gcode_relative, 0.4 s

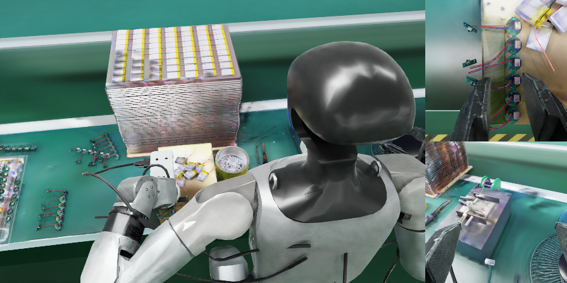R 168 -275 180, 88 37 -31, 38 -93 -4, 82. L 152 245 65, 46 1 -89, -1 -100 -1, 25. Camera -217 184 723, 61 -8 -79, -12 -99 0

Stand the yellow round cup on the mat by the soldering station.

T1 G91 G1 X42.0 Y95.6 Z-18.0 A-5.3 B9.6 C8.1 S82.2
T2 G91 G1 X0.7 Y36.6 Z51.7 A-0.3 B-10.1 C-1.7 S25.3
